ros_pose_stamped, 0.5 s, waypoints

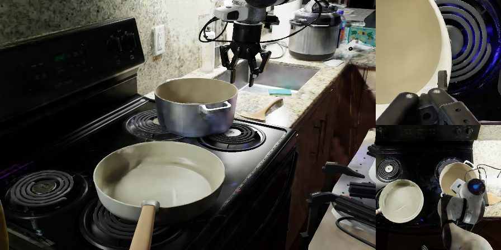R 429 -44 224, 5 2 -100, -100 -7 -5, 48. Camera -16 1007 594, 46 -79 -41, -86 -51 0
pose: {position: {x: 0.4289, y: -0.0436, z: 0.2241}, orientation: {x: -0.733, y: 0.680, z: -0.010, w: 0.024}}
gripper: {position: 0.0485}

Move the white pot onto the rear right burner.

pose: {position: {x: 0.4442, y: -0.0444, z: 0.2223}, orientation: {x: -0.732, y: 0.680, z: -0.027, w: 0.026}}
gripper: {position: 0.0482}
